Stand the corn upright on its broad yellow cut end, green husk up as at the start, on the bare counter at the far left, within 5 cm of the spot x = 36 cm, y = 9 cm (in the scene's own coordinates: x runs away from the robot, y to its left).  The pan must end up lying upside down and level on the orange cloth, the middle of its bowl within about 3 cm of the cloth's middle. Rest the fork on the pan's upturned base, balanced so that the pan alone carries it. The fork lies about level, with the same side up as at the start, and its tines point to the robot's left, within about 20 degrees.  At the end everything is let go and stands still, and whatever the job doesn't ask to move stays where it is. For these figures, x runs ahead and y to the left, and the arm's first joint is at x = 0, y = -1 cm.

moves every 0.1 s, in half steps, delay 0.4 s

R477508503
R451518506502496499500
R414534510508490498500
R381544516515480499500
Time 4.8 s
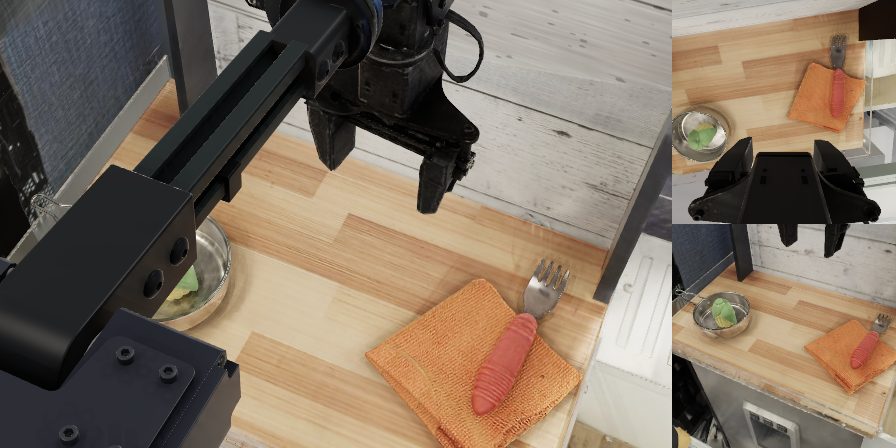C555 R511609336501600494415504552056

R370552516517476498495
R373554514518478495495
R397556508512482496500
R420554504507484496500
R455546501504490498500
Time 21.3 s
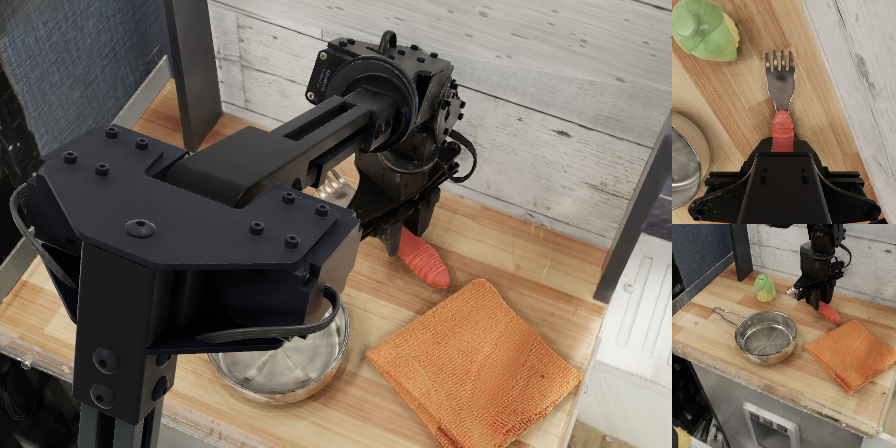C555 R515644350500600501425501434020

R503496501
R503496501
hold
hold
R502474499
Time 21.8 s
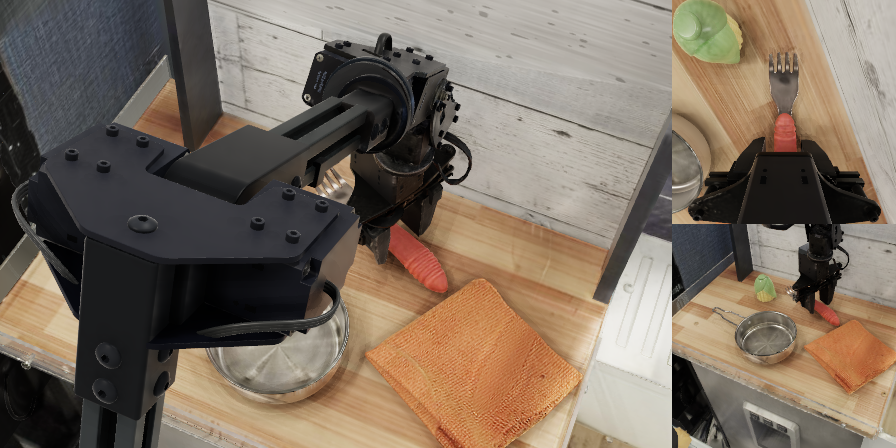C555 R514645350500600500425500433034

R502450499
R483424493494494489500
R466404491490488478500
R421424484482476462505
R386452475471468450505
R368480469462462450505
R365496468461462453500
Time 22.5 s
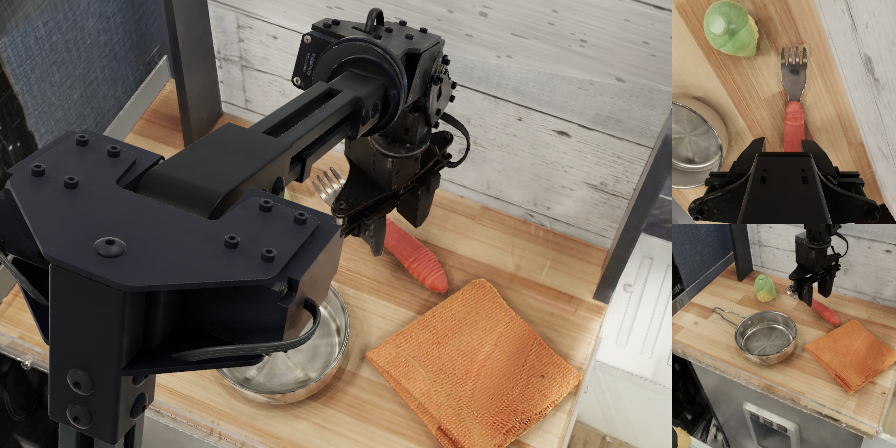C555 R512634347505600494427499432034

R393516474469472464500
R415532478475480475500
R454534486483490484500
R481530494493496490500
R499514498
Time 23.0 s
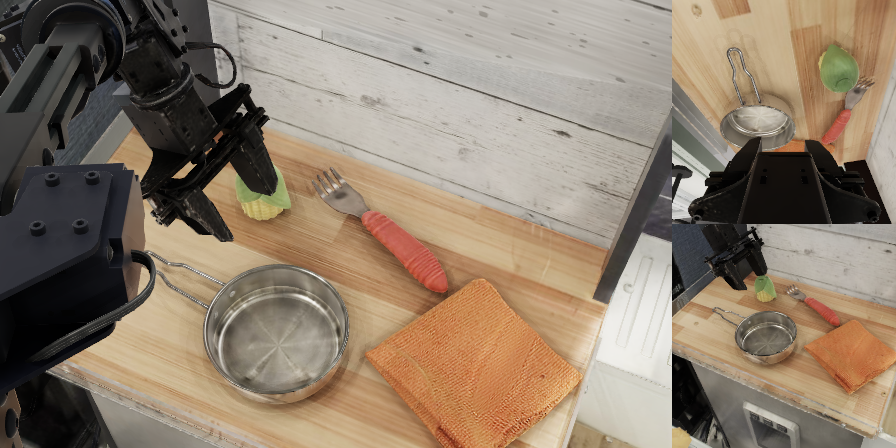C555 R481629340547584474449502414040

hold
R504498503
hold
hold
hold
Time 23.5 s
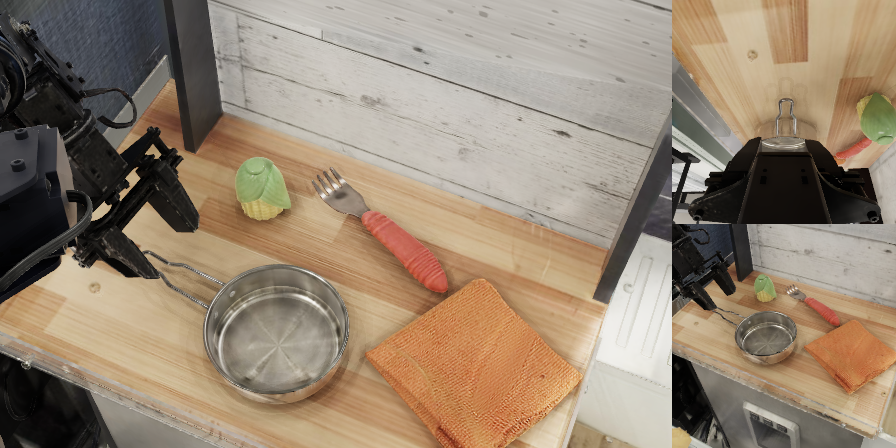C555 R477633339552580470451499413040

hold
hold
R499520498
R499538494
R497540495
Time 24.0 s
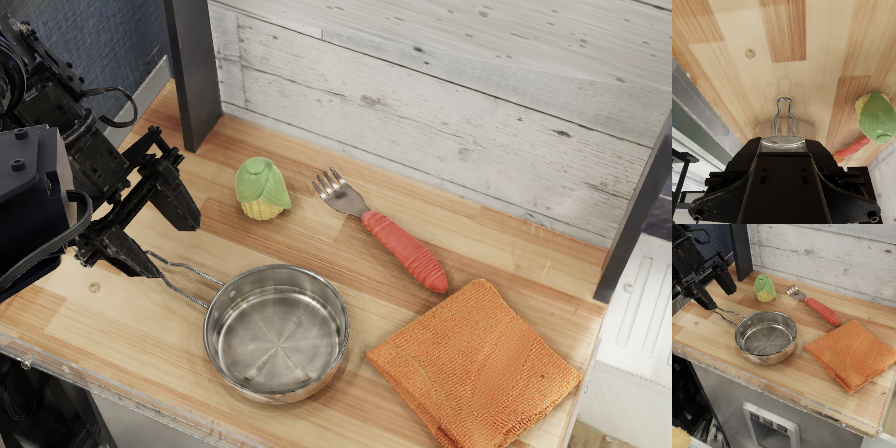C555 R477633339553580471451500413040

R498534496
R500518500500498500494
R502508499500498500494
R500502500501500502488
R500500500501500502488
R500500500500500500488
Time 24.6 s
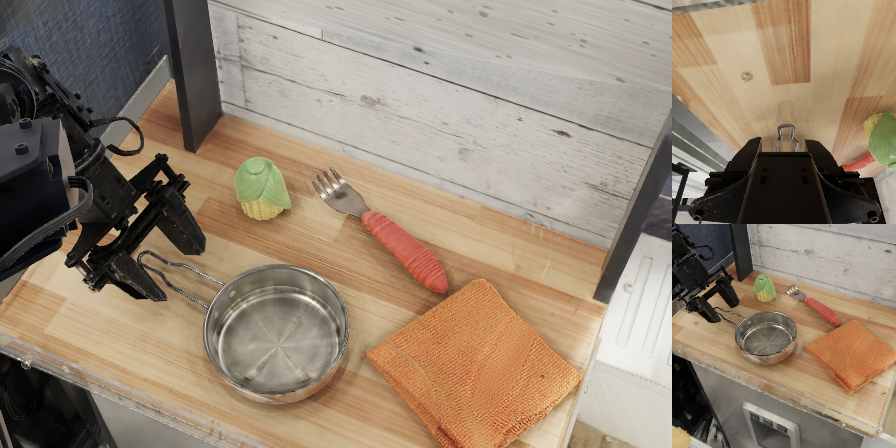C555 R478641338553579470451500413037

R500500500500500500488
R500500500501500502488
R500500500500500500489
R498500501500500500494
R498500501500500500494
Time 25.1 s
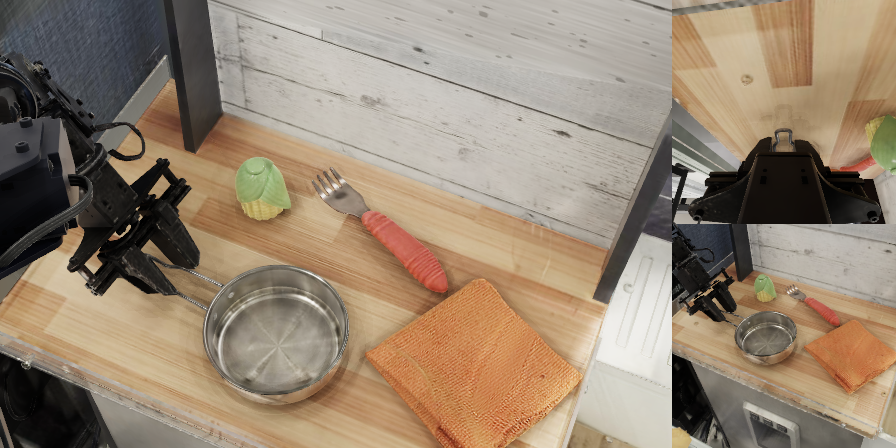C555 R478641338553579470451500413021

R500500500500500500494
R500500500500500500504
hold
hold
hold
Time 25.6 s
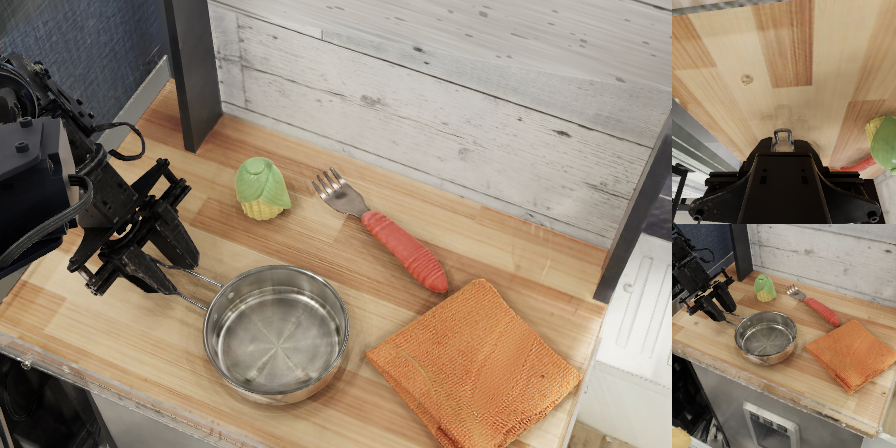C555 R478641338553579470451500413021

R500476500
R501452502
R507440496509514488500
R512430496519526476500
R519434497534538461500
R522444495545544453500
R527450490549544451500
R529454487551540452500
R535458485554536453500
R537462485557534454500
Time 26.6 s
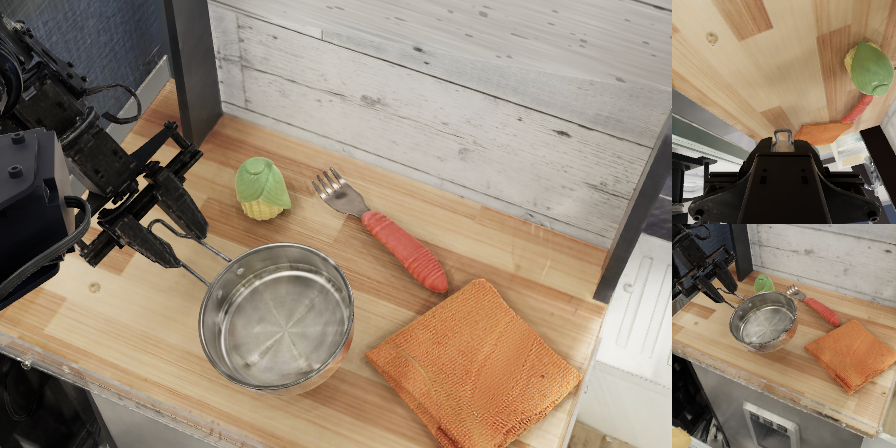C555 R482627337564571470433532433021

R538466482562532455500
R542468482563528457500
R545472483566524458500
R545474483569522459500
R545478483569516463500
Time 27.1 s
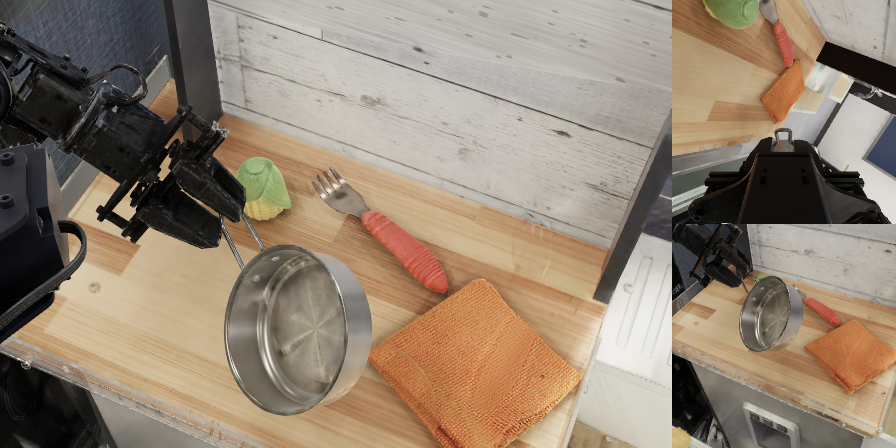C555 R491617334584551480447585496021

R547482482571514467500
R547486482574510469500
R548488483575506471500
R548492483576504473500
R548496483577500474500
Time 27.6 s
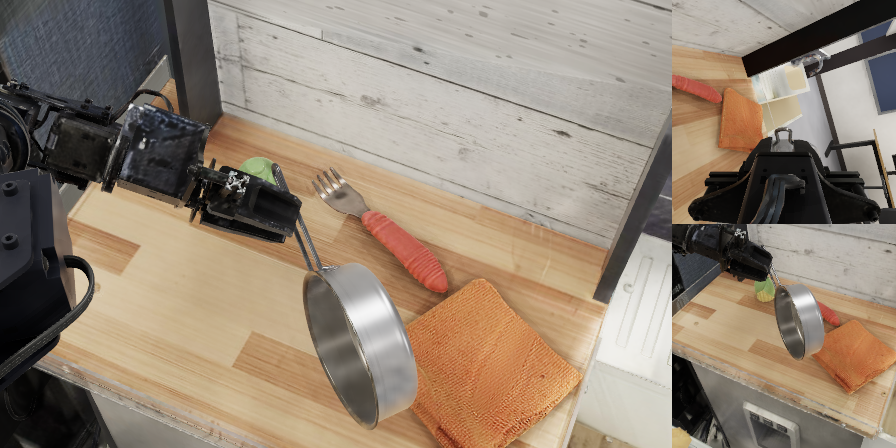C555 R501612330595530490479581554021

R543502483570496478500
R542506484566496483500
R540518485548496488500
R542526484534496491500
R529534487513500495500
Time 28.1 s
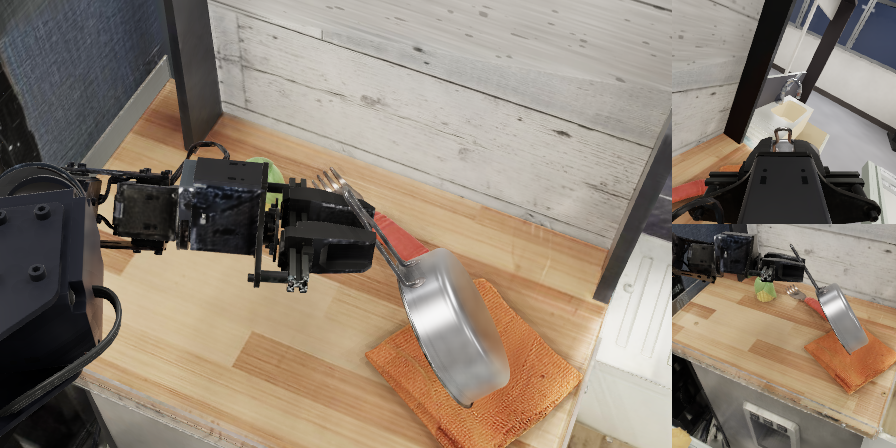C555 R513611326600507505494519598021

R519538490
R493538495496500502500
R470538496497500506500
R461542499498498508500
R457546500499498510500
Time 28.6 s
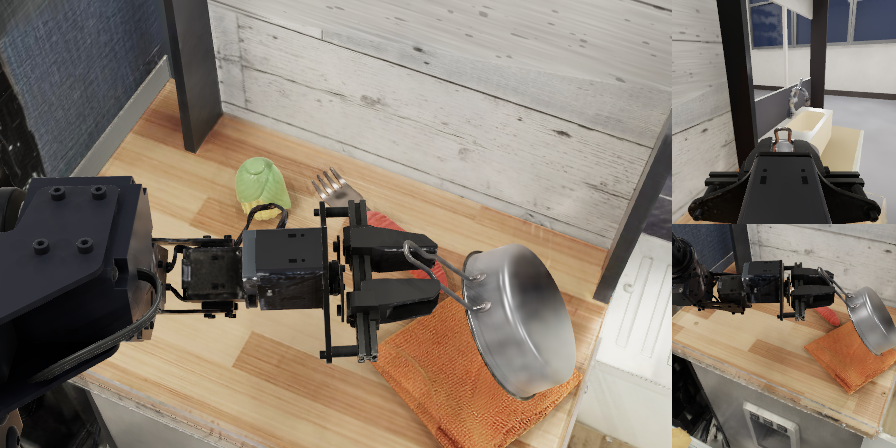C555 R519618324600500508492498600021

R461554499499498510500
R467560497497498511500
R477560499497500511500
R481558499497500511500
R487546500498500508500
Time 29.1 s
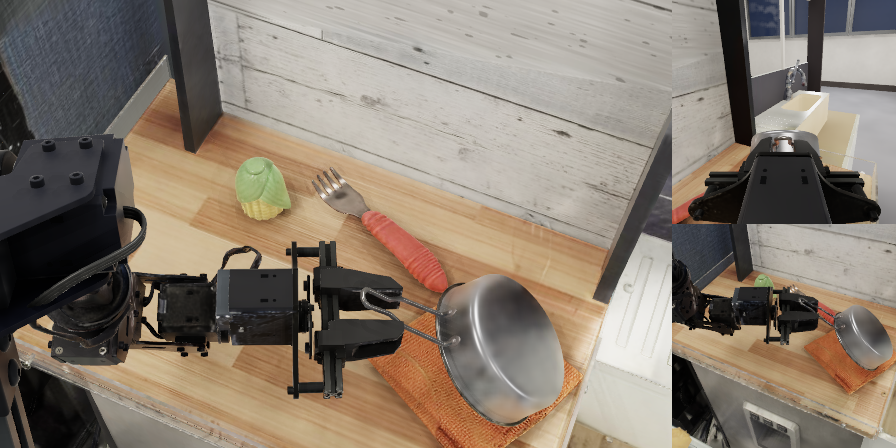C555 R512627322600506507493498600021

R491536500498500505500
R496518500
R496512497
R496506497
R496506497
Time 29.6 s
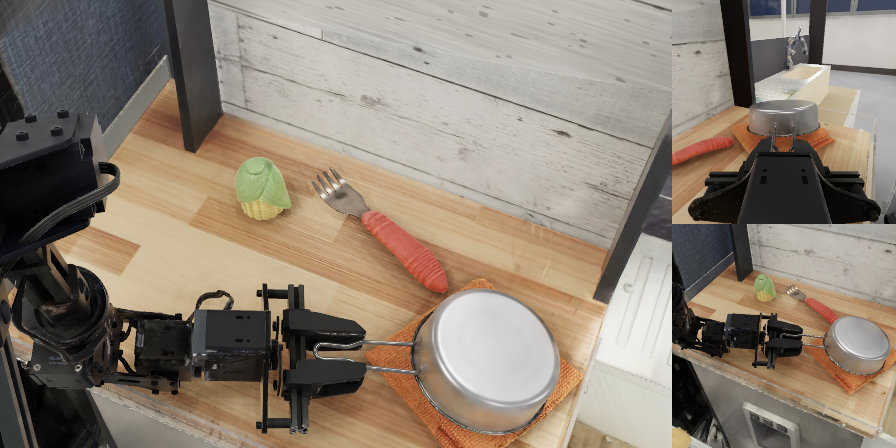C555 R509639323599513507493498600021

R496506497
R496506497
R497506499
R497504499
R497504499
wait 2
R499502498498498501516
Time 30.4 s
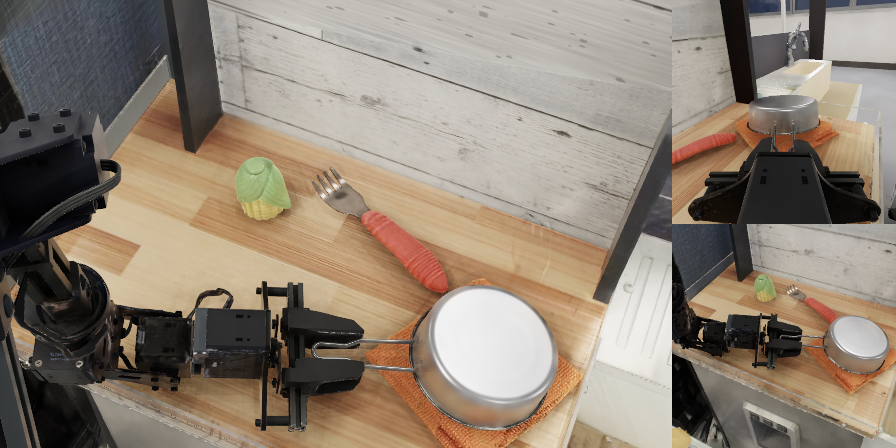C555 R509639323599514507493497600021

R499502498498500501516
R500500500500500500510
hold
hold
hold
R500476500
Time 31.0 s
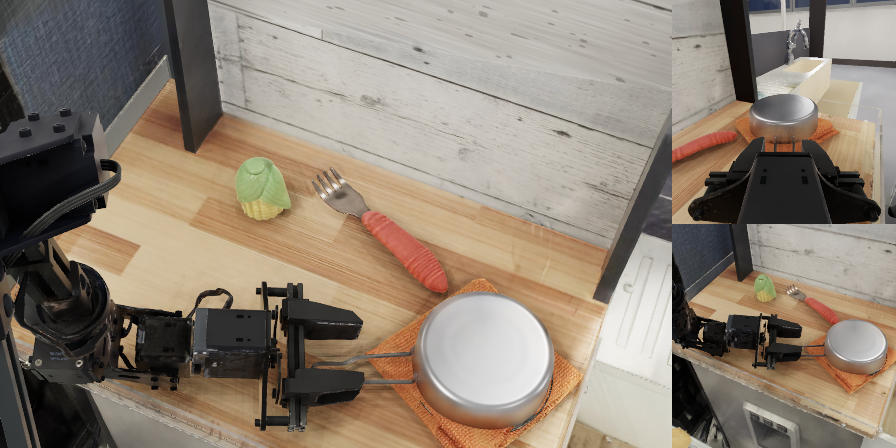C555 R509640323599515507493497600035

R500454500501500502500
R506450515516504525500
R513454532529508546500
R523458542539520561500
R529468546544528569500
R534470550545536571500
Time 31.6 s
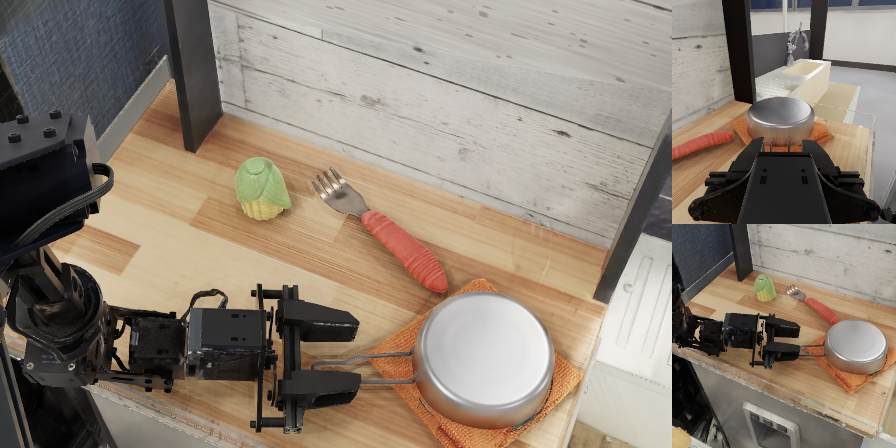C555 R507637323597522509491499600035

R538472550541540571500
R540476549533544569500
R543480545527548567500
R543486545521550564500
R543490543514550560500
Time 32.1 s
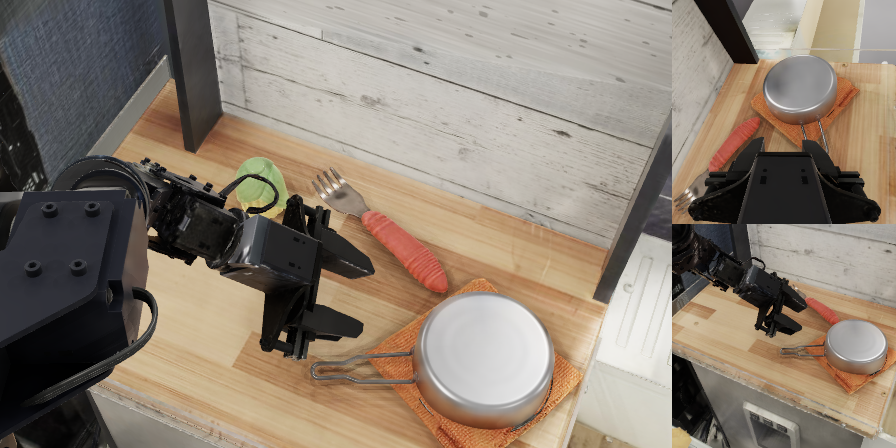C555 R508636333566575504522476595035

R542502532505544552500
R540508524499536541500
R533512514499524523500
R528514505499514512500
R519502501500506504500
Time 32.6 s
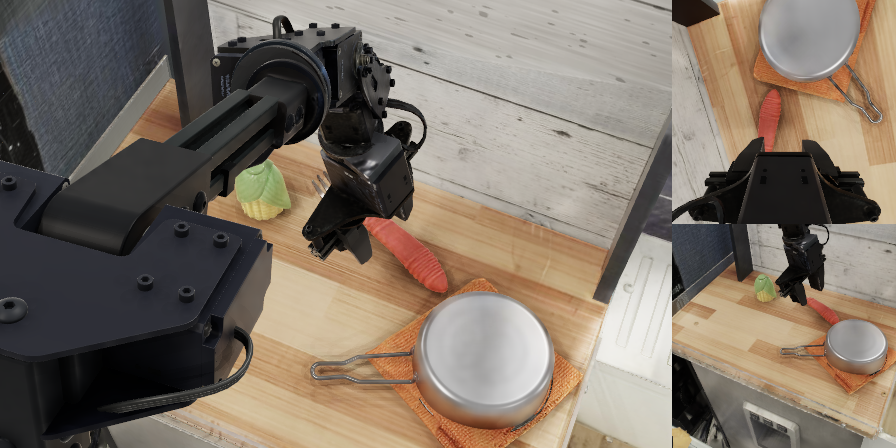C555 R511636346513599502567490574035

R520490498
R519484497
R517482498
R517482498
R517482498
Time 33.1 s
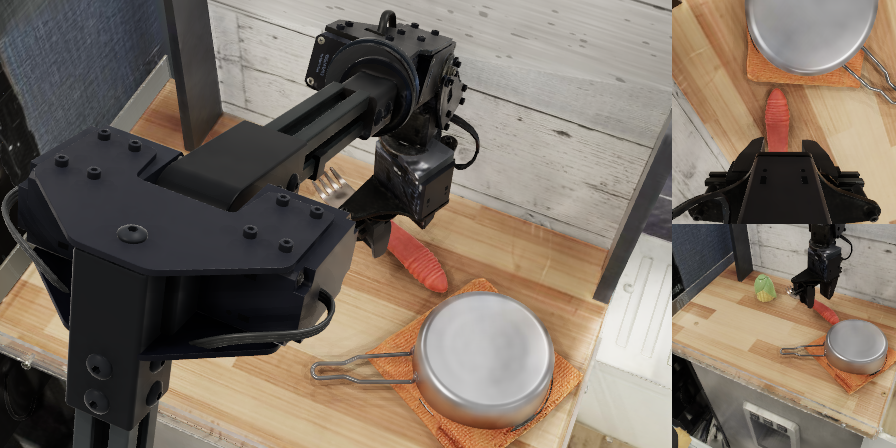C555 R513641348500600499574500567035

R514486497
R509492500
R504496500
R502496499
hold
hold
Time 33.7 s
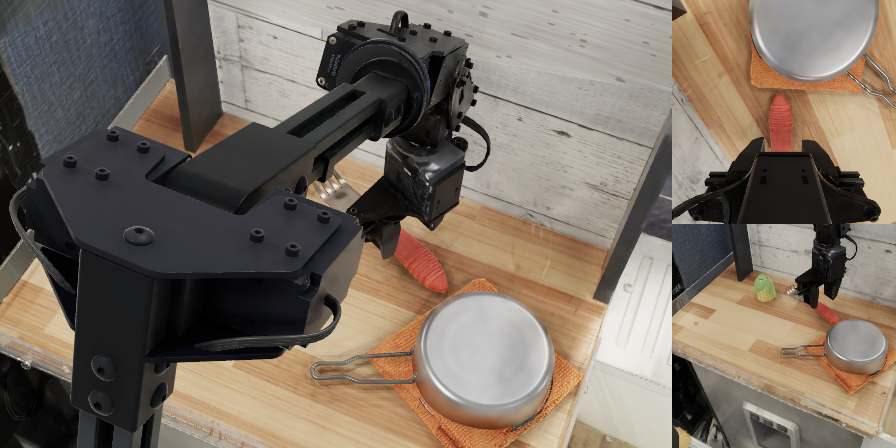C555 R515640348500600499575501566035

hold
hold
R500520500
R500538500
R500542500
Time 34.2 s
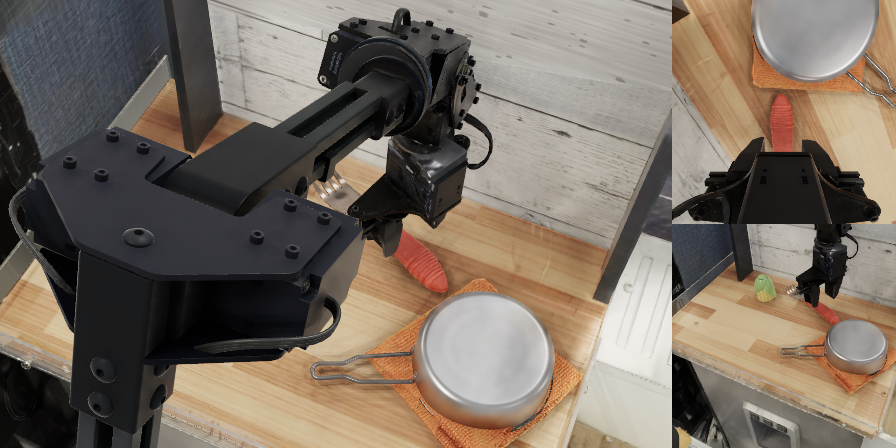C555 R515640348500600499575500566035

R500540500
R499528498500500500474
R499514498500500500474
R500506500500500500486
R500506500500500500490
R500506500500500500490
R500506500500500500490
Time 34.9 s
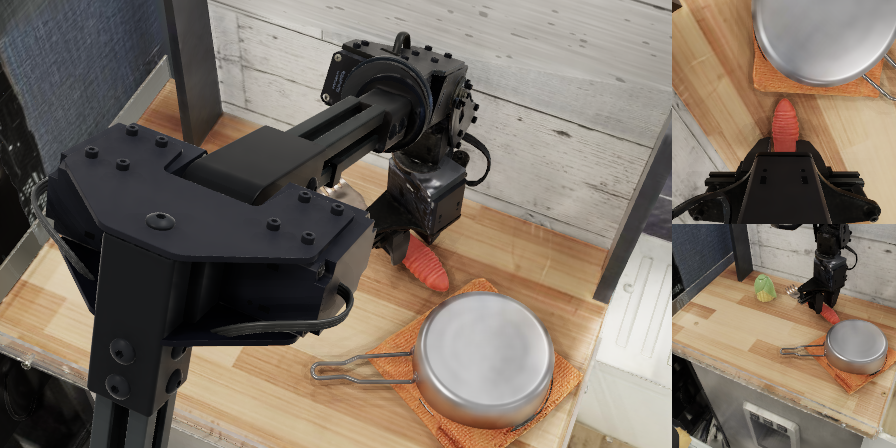C555 R516645348501600501575499566020

R500504500
R500504500
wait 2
R500480500
R500456500
R506422490500492500490
R511398478500484500490
R533410448504470498490
R550440416505456497490
R555478400502458499490
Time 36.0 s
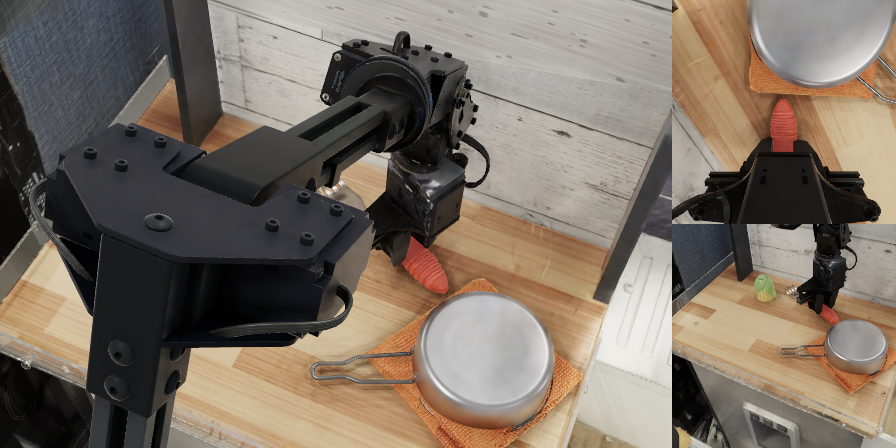C555 R515642346499600497573503568020

R554502403502464499490
R537526434500480500490
R521538464500496500490
R508536485
R499528494
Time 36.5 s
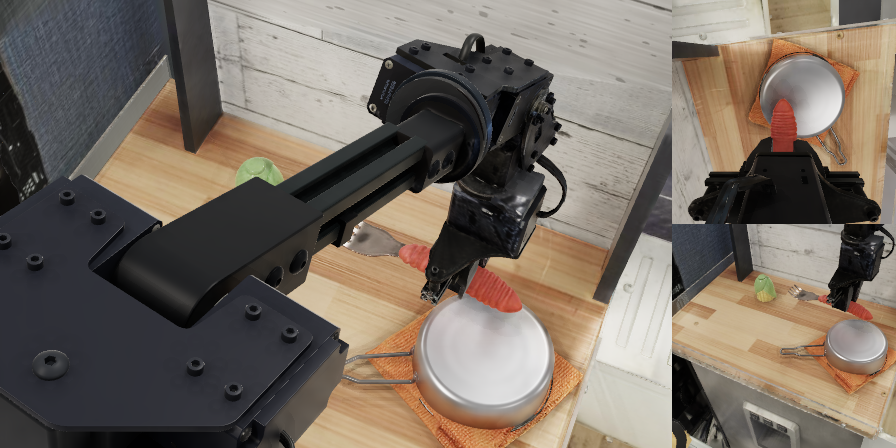C555 R526631329500600500542500591020

R496512500
R495504498
R495504498
R495502498
R495502498
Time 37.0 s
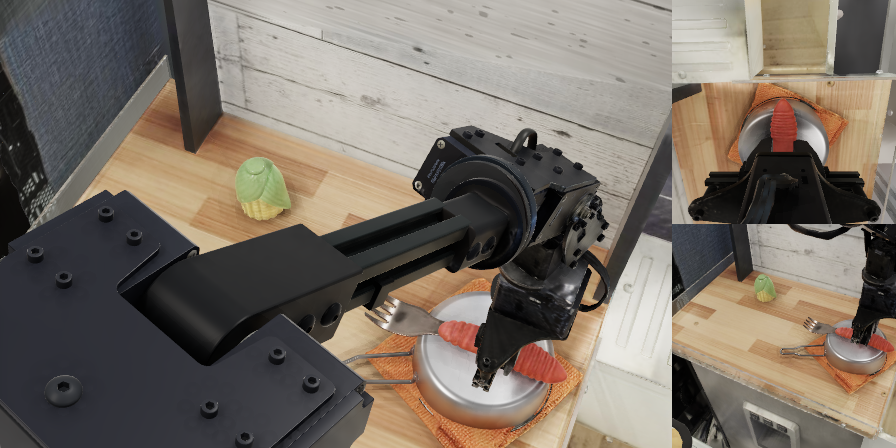C555 R530636324502600502541497591020

R495502498
R495502498
R497502499
R496502497
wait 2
R499502498500500500517
R500502500500500500517
R500500500500500500512
R506492506
R505492504
R503496501
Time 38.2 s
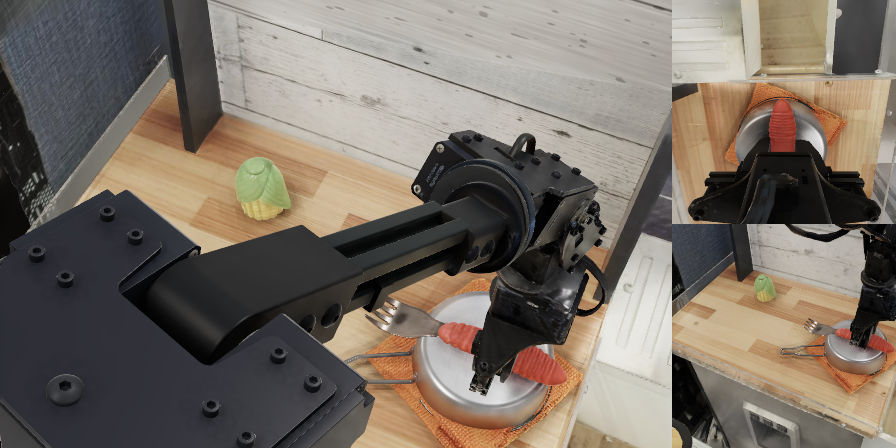C555 R529638323500600500541500591035

R501496502
R501478502
R501458502
R501444502
R502434504
R503448501
R503464501
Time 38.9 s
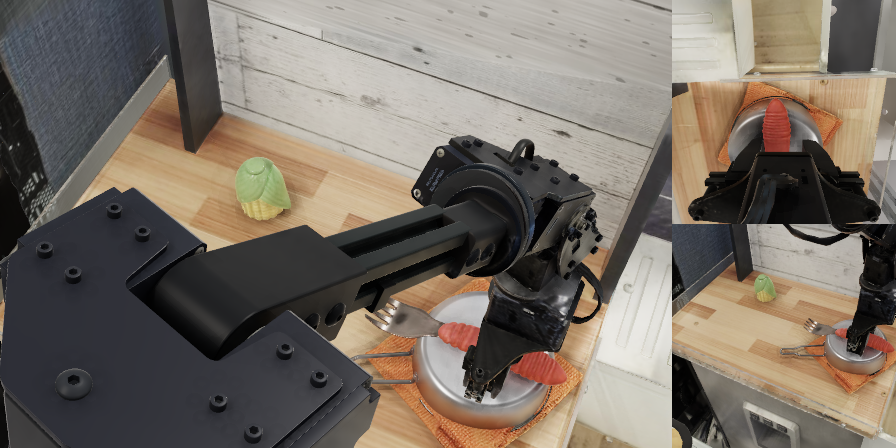C555 R529636322499600499541502591036

R502482499
R502492499
R502496499
R501496497
R502496499
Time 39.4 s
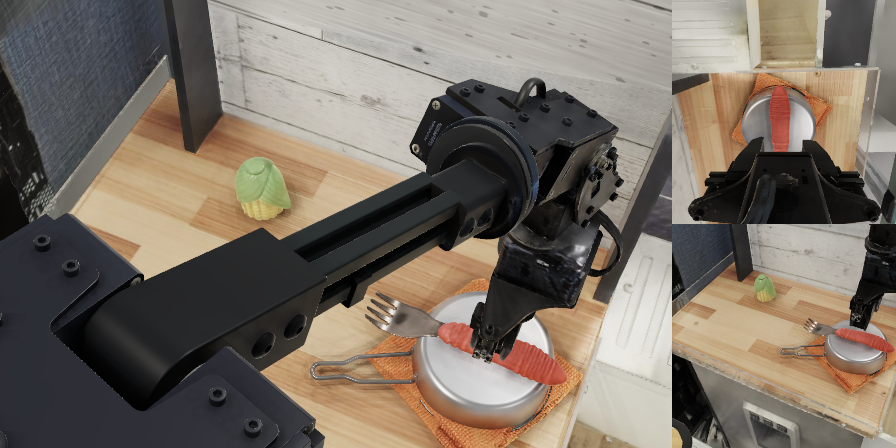C555 R529626323499600500540500591036

R500496500
hold
hold
hold
hold
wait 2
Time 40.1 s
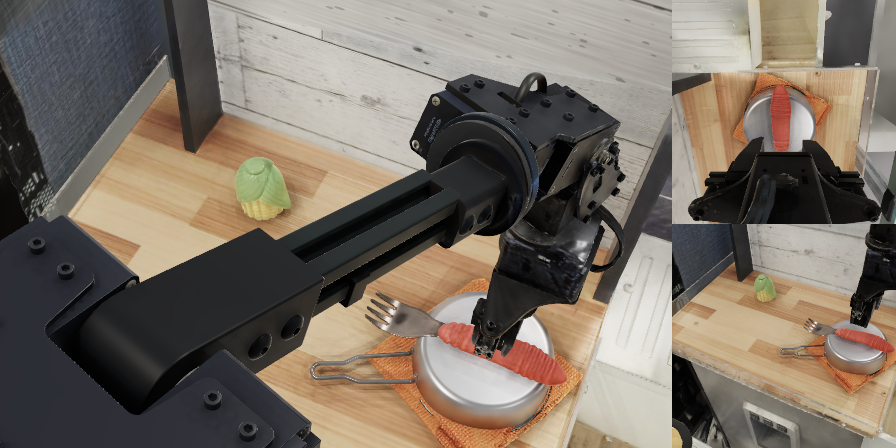C555 R529625323499600500540500591036

hold
hold
hold
hold
hold
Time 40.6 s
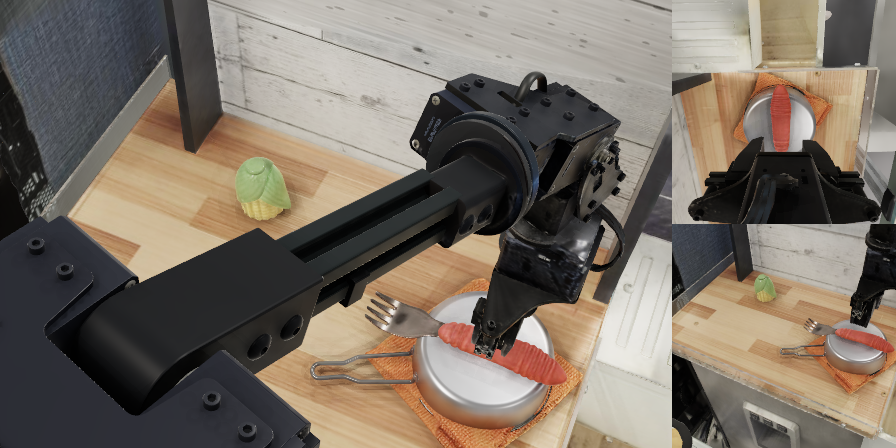C555 R529625323499600500540500591036

hold
hold
hold
hold
hold
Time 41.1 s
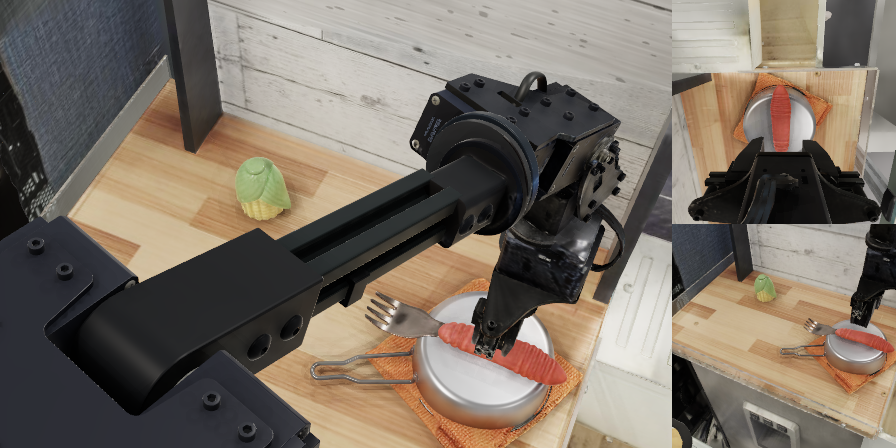C555 R529625323499600500540500591036

done
